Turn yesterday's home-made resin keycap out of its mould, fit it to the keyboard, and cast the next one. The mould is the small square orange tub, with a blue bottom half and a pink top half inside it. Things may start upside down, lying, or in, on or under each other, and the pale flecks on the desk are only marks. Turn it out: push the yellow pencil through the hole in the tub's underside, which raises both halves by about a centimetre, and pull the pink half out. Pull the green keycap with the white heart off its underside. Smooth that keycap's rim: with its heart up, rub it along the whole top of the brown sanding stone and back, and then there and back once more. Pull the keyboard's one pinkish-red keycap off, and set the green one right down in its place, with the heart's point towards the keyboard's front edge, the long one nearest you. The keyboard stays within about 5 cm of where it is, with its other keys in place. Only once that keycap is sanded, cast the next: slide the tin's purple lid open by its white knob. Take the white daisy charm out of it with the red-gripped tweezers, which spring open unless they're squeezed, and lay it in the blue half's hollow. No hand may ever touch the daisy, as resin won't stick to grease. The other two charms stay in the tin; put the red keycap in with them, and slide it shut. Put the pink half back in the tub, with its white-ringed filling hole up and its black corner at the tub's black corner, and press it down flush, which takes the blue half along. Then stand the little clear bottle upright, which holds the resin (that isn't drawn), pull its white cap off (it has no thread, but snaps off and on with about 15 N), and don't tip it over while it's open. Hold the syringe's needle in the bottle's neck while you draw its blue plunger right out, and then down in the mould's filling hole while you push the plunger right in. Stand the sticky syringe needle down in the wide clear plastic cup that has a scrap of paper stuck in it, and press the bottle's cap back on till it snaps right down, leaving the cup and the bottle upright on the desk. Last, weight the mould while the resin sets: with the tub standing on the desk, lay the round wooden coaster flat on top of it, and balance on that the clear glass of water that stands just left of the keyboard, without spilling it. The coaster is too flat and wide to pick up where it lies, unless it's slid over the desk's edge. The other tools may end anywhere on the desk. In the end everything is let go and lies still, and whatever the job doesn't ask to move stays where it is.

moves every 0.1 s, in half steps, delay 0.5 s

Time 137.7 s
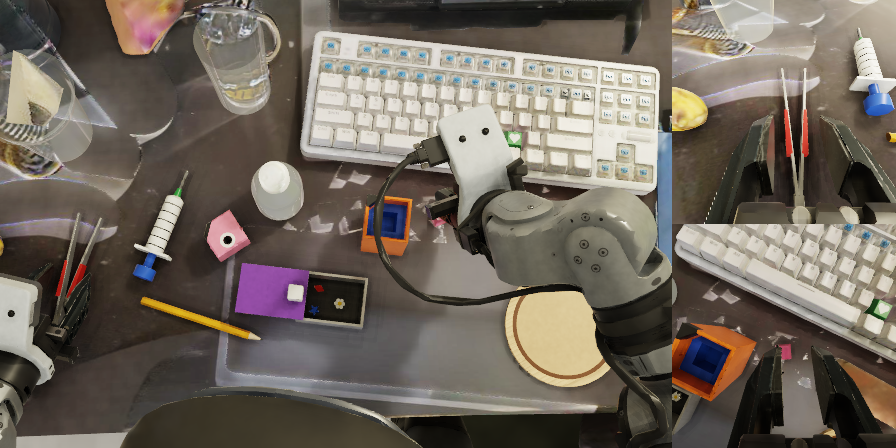C576 R527668299484588545594500534022e560628247 L433677282519552583597500478035e426624207

R494498501
R498496500
hold
hold
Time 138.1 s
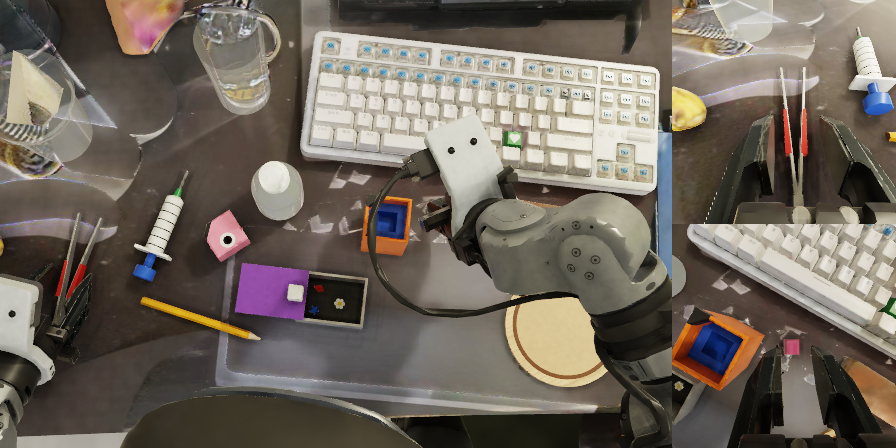C576 R526669297482588543592500539022e561627247 L434677282519552583597500477035e426624207

R502498502
R502498502
R500498502
hold
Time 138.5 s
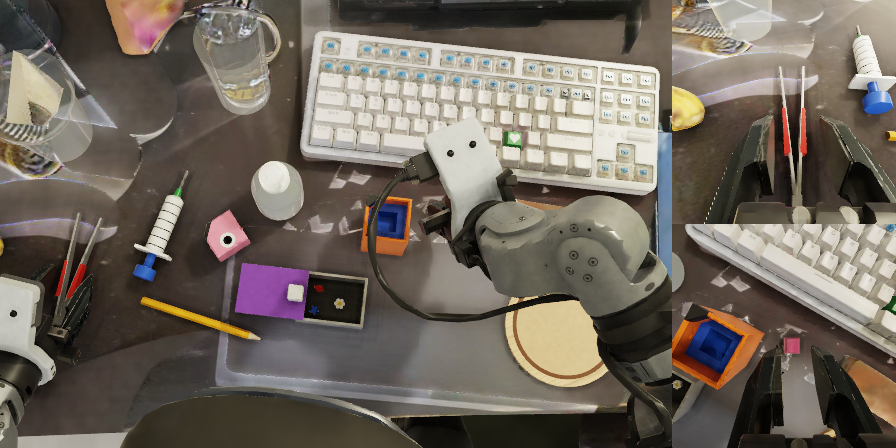C576 R526669297481588543592500539022e561627247 L434678282519553583597500477035e425624207

hold
R500522502 L500500500500500500480
R500546502500498500500 L500500500500500500480
R504556501 L500500500500500500488
R508552501
R508532501
R506518501
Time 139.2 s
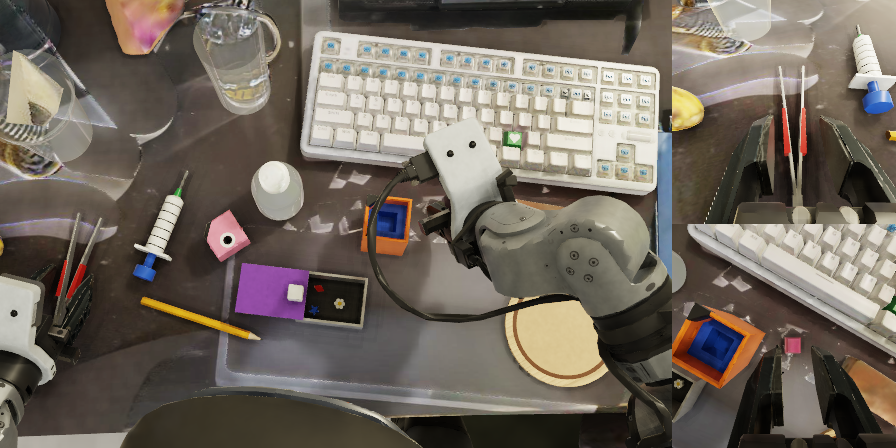C576 R525669297481588543592501540022e561627247 L434678282519553583597500477031e425624207

R506510499 L509470503500506502500
R506508499 L517442506503514504500
R504506497 L519436507505514503500
R504506497 L531446518507522505500
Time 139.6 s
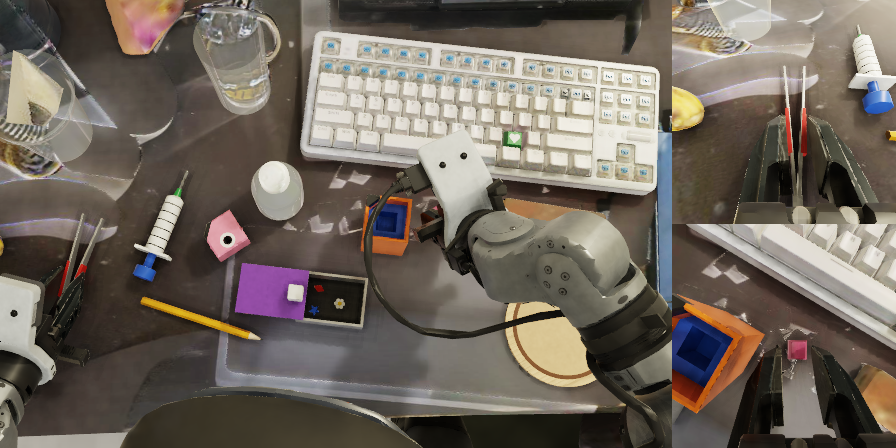C576 R525676297480588543591501541022e561629246 L434678282519553583597500477016e425624207

R504506497 L539462520507532509500
R504508497 L548468521508540513500
R506508499 L549472519508542515500
R506506499 L551470518508542515500
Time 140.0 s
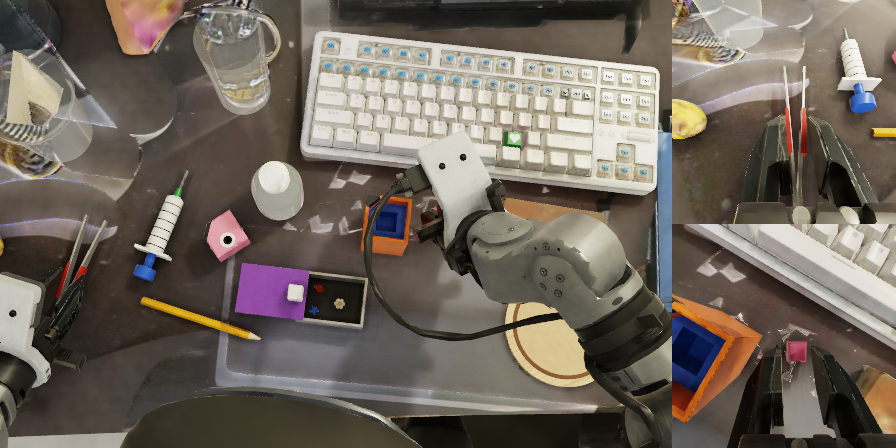C576 R525677297480588544591500541022e560629245 L435673281523554581596503471016e423620207

R506504499 L551470518508544515500
R504504499 L549470517506542515500
R504504499 L549470517506542515500
R504504499 L549474515506542515500e490496538
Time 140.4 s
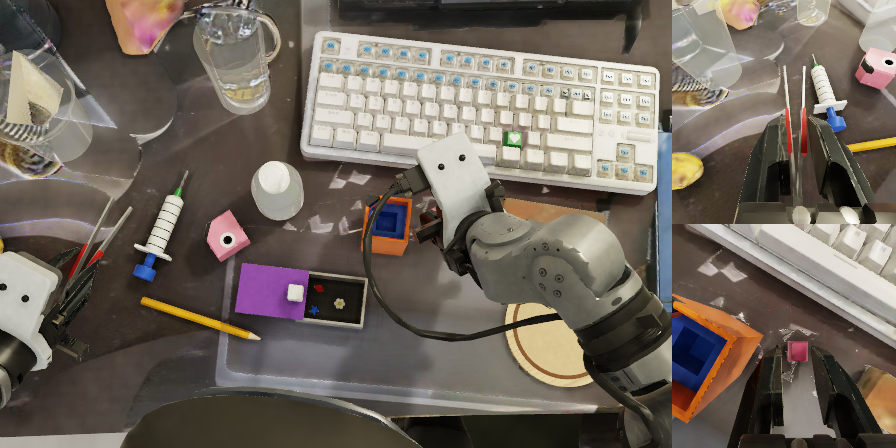C576 R525677297480588543591501541022e560629245 L442667284535553577588510453016e420616210

R504504499 L547476513507542517500e492496540
R504504499 L544478511505540519500
R504504499 L546480507503540522500
R504504499 L547484503501538522500
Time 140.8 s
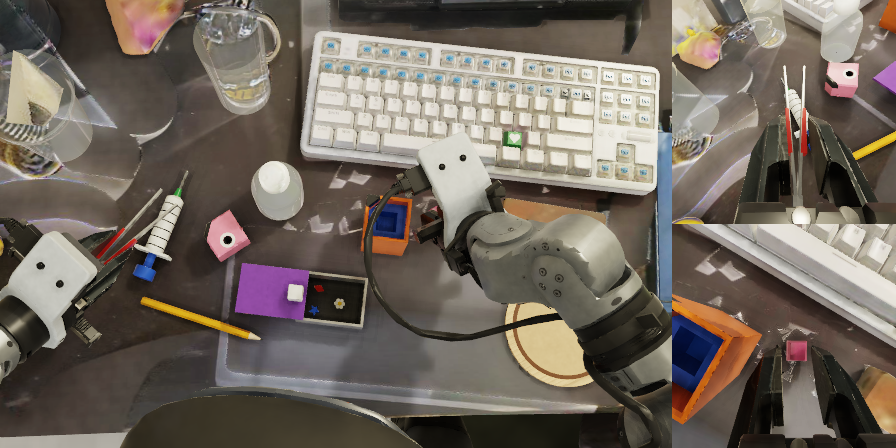C576 R525677297480588543591500541022e560629245 L450663287548555568573518434016e417613216

R504504499 L544488499500538524500
R504504499 L542490498500536524500
L540492494500536526500
L537496490498534527500
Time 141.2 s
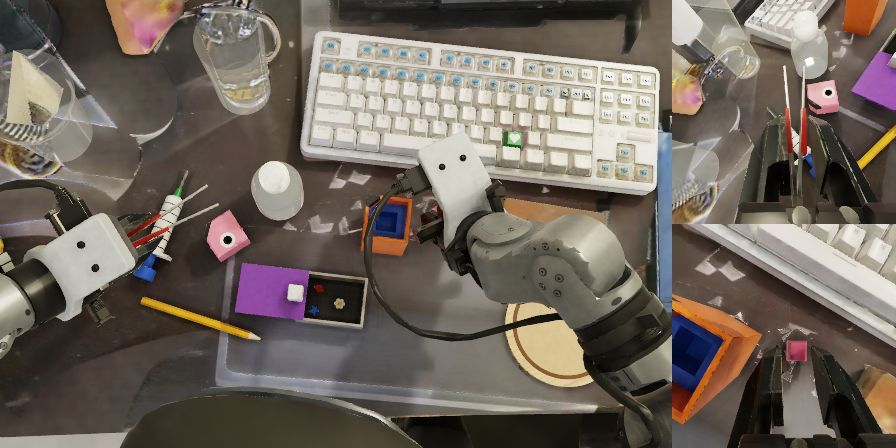C576 R525677297480588543591500541022e560629245 L460659289559560554548528417016e415611225

L535500489496532529500
L532506487495530533500
L530512481493530535500
L527516478494528537500
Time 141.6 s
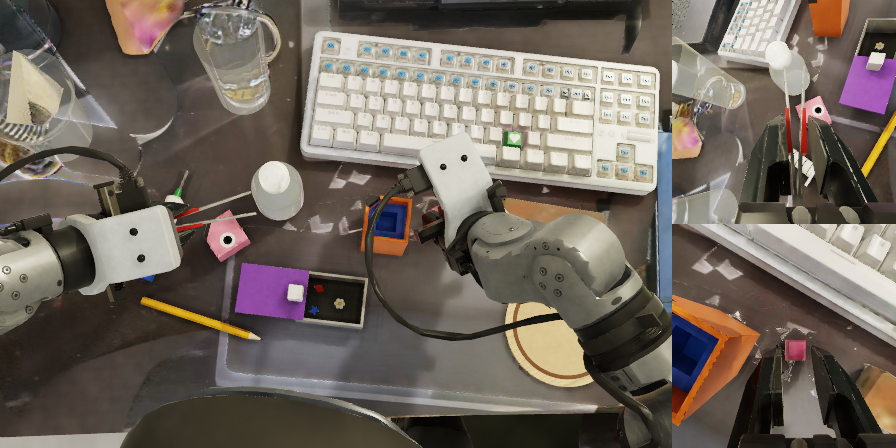C576 R526678297481588543591500540022e560629245 L468656290561568540521535409016e414607236

L523516478494528539500
L522512483496526539500
L522512483498526539500
L522512483498526539500
